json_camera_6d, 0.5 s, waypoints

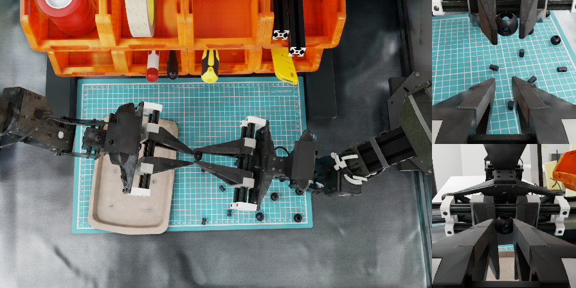R -20 20 672, -96 -17 -24, 13 -97 20, 14. L -49 23 716, 92 17 35, -11 97 -20, 12. Camera 800, 3 -18 -98
{"right": {"position": [-0.020, 0.020, 0.672], "rotation": [0.268, -0.165, -0.949, 0.126, -0.971, 0.205], "gripper": 0.014}, "left": {"position": [-0.049, 0.023, 0.716], "rotation": [0.371, -0.144, -0.918, -0.108, 0.974, -0.197], "gripper": 0.012}}

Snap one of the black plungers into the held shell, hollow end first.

{"right": {"position": [-0.018, 0.019, 0.667], "rotation": [0.271, -0.165, -0.948, 0.125, -0.971, 0.205], "gripper": 0.000}, "left": {"position": [-0.042, 0.036, 0.744], "rotation": [0.532, -0.099, -0.841, -0.125, 0.973, -0.194], "gripper": 0.016}}
